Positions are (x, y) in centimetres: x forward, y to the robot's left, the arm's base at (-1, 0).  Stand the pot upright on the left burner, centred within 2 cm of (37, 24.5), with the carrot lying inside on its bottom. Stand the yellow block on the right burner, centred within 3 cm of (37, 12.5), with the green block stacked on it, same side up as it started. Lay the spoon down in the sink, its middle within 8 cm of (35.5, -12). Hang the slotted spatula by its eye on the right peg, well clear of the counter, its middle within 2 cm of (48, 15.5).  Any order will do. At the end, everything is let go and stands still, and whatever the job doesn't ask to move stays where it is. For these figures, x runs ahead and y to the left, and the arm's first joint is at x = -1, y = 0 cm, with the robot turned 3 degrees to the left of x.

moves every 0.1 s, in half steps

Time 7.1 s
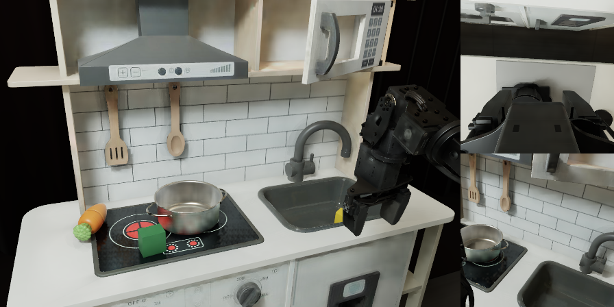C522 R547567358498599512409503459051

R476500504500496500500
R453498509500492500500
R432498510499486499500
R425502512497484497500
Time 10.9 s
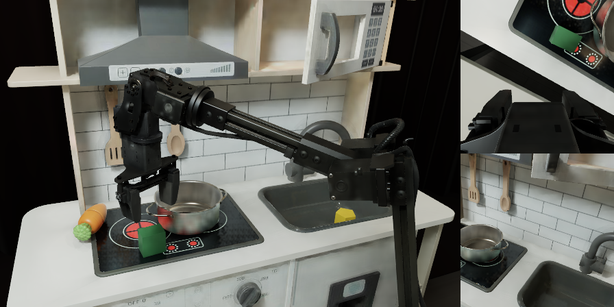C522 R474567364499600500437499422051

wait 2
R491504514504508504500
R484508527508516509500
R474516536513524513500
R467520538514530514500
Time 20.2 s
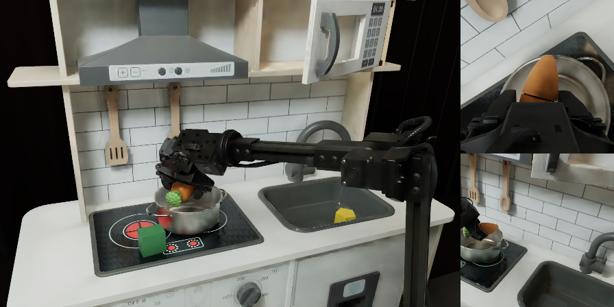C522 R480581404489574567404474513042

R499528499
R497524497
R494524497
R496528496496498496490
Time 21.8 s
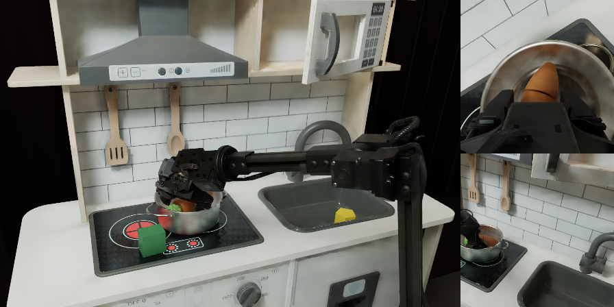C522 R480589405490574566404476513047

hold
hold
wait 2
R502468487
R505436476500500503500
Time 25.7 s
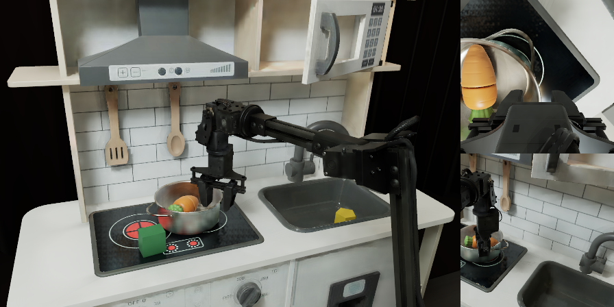C522 R496584397501600501408501538028

R499518501
R500518500
R501520501
R500518500
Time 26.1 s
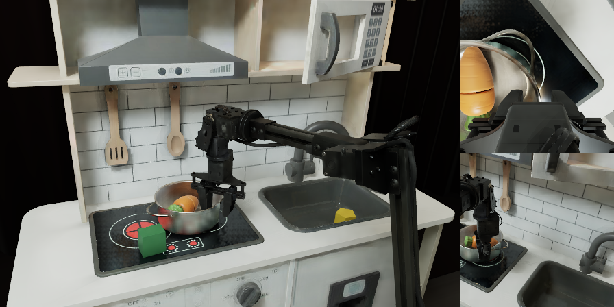C522 R496587397501600501408500538028

R500512500500500500472
R500506500500500500472
R499504501500500500486
R501506499499500499494
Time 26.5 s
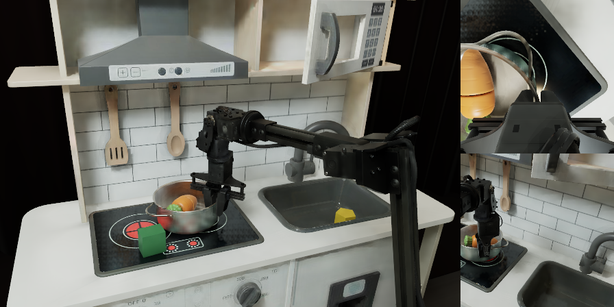C522 R495587398499600502408498538007

R501506499499500499494
R500506497499500499494
R500506497
R501504499
R501504499
R499504499
R501504499
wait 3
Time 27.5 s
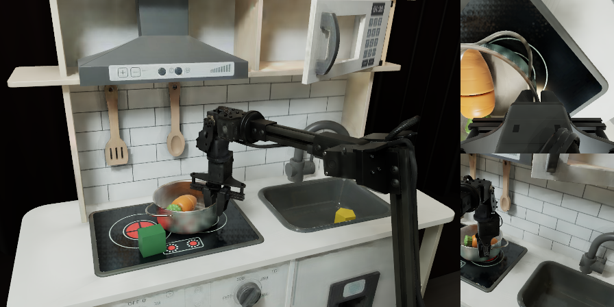C522 R495588398499600502408498538007

hold
R494472497
R487442496
R466444508
R445458523507500504494
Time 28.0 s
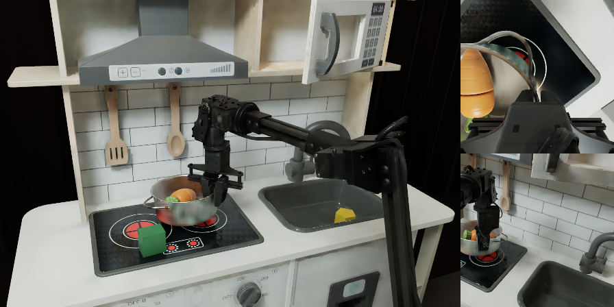C522 R493582398502600498408503539007

R431476515506500503494
R425492503
R441492499504498504494
R458488485506498506494
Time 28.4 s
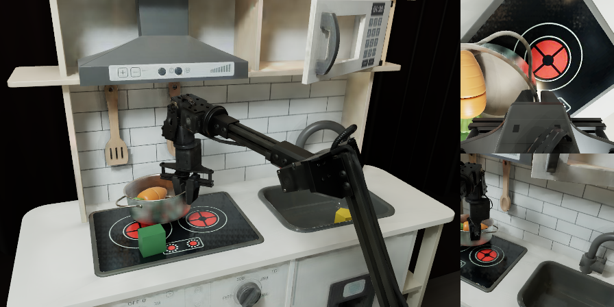C522 R482583399504600497408504538007

R468482476506500506494
R472476474507500507494
R475476477507500507494
R479474481507500507494
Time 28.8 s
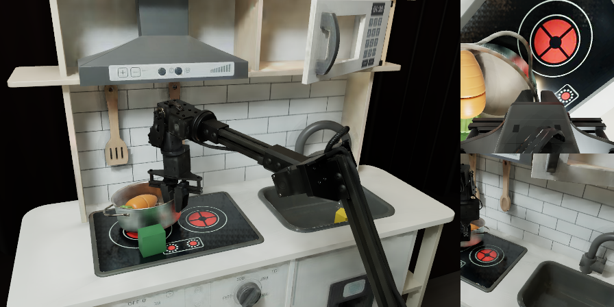C522 R478584394505600497408506538007

R483470486507500510494
R486470489507500510494
R485468490510500510494
R483468488510500510494
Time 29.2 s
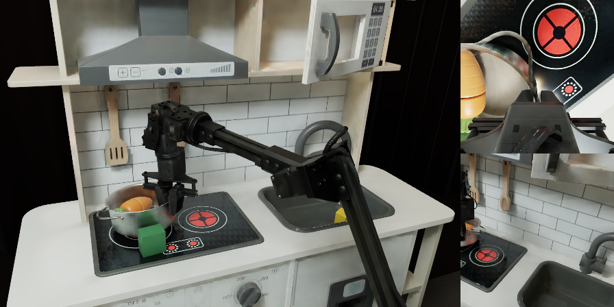C522 R476585392505600497408506538007

R483470488507500510494
R489470494507502510494
R493470498507502510494
R493470501507500510494
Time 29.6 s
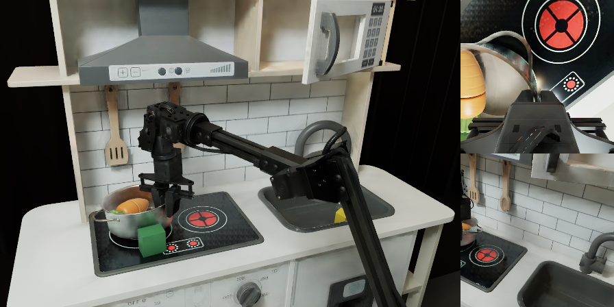C522 R475585391505600497408505538007

R493468501508500509494
R496470501508500509494
R494470500507500510494
R494474500506502509494
R497484503504502504494
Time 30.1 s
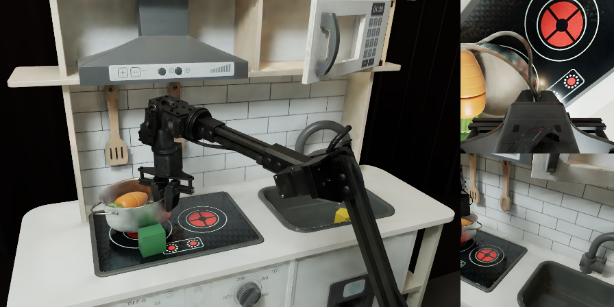C522 R475582391502600499408502539007

R499494501
R499496499
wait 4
R500510500
R500518503
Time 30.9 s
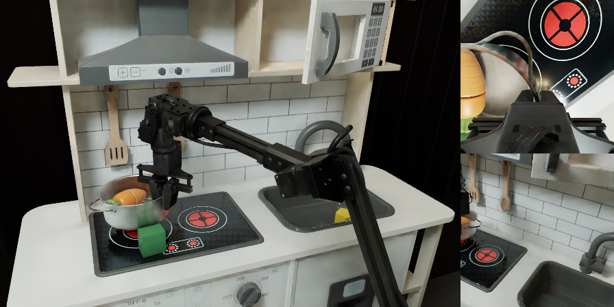C522 R474581391500600501408499539007

R501522499
R503522500
R503520500
R501518499
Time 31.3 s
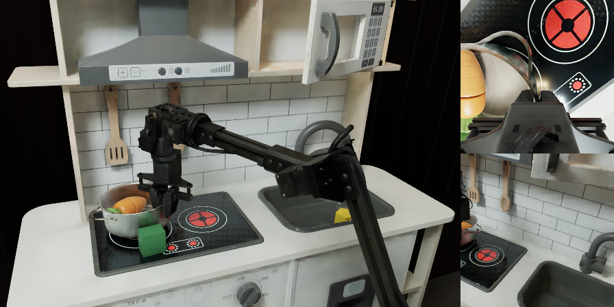C522 R474585391500600501408500539007

R503518497
R504516499
R503510500499500499521
R501506499500500500521
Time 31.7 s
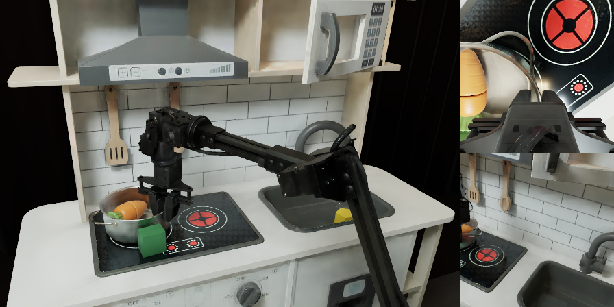C522 R474586391499600502408498539018

R501508499499500499516
R504510499
R503512497
R503512497
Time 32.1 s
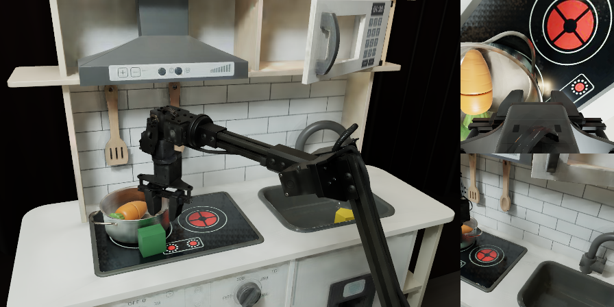C522 R474586391498600502408497539027

R501510499
R501508499
R501506501
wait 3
R504476504499498499500
R511448509496498496500
R525444514500488500506
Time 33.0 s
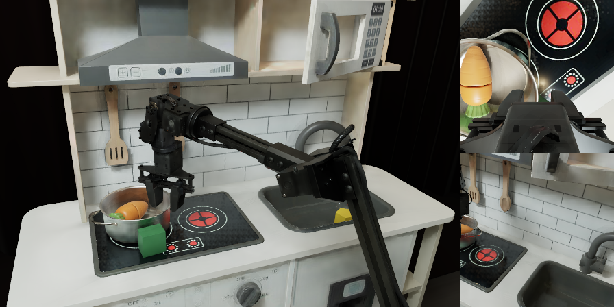C522 R475580391501600500407500536028

R541458516501478504506
R559478523500474506500
R568488529500470508500
R568498529500468508500
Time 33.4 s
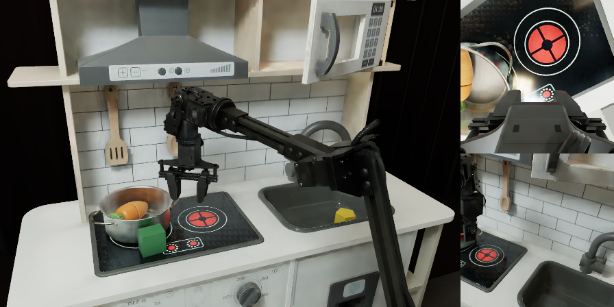C522 R484579394500600498401501517032

R568502526501468507500
R566500525500468506500
R563500522498468507500
R562502523498468507500
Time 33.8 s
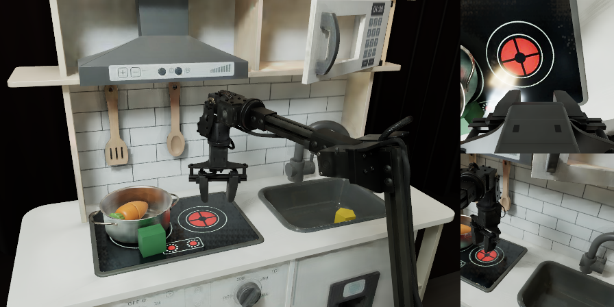C522 R497582399498600495401498486032

R562502523500468506500
R559500523500468506500
R558500522500468506500
R558502522500468506500
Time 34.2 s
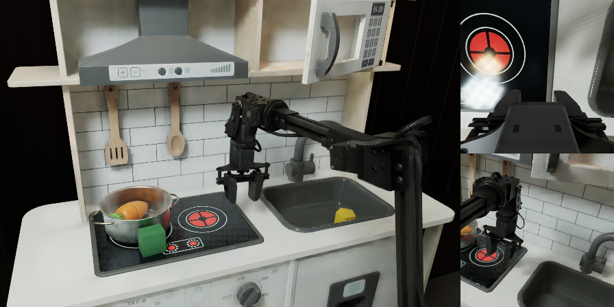C522 R507583402498600492407495464032

R556504521498468507500
R558510519496468504500
R562514521494468500500
R561512519496468501500
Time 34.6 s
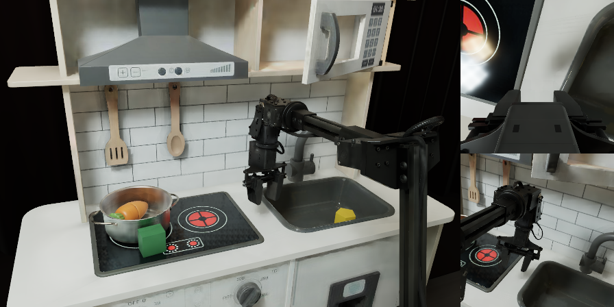C522 R518585406497599488422490438032

R559512521496468504500
R559510521497468503500
R558508522497468503500
R559510521497468503500
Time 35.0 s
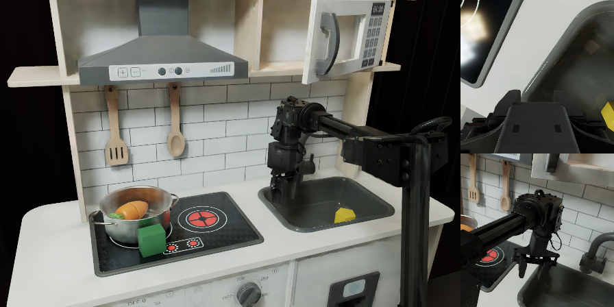C522 R527587409497599486439487422032

R561514522496468501500
R562512521496468501500
R561512519497468503500
R562512521497468503500
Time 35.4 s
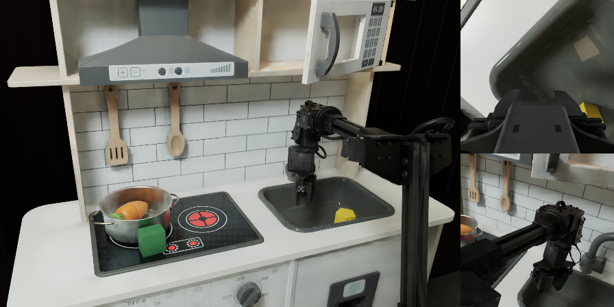C522 R539590413499599483465484408032

R563510522496468501500
R565512521496468501500
R565514521496466504500
R568514521496468501500
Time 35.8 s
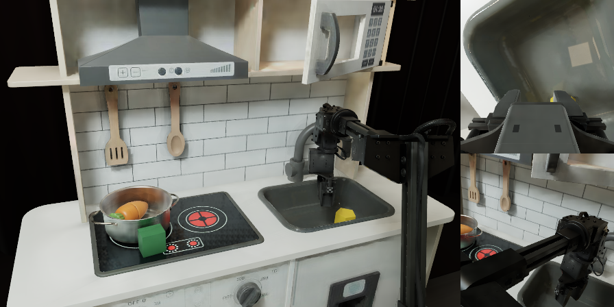C522 R550592418502598481492481402032

R569514522496468501500
R569516522494466503500
R572516522496468504500
R568518518496472501500
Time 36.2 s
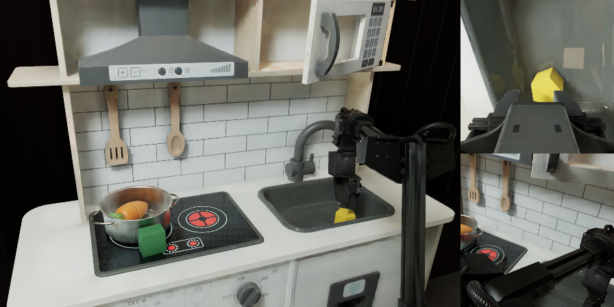C522 R562595422505598480518479404032

R559516515497478500500
R548512512497484500500
R528518509499492501500
R517524503
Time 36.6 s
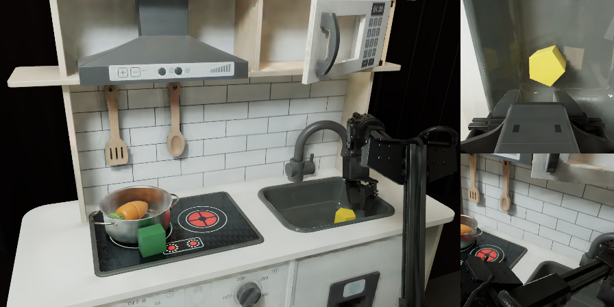C522 R569598424506597479527478406032

R510522502500496500500
R507520502
R508518500
R508518500
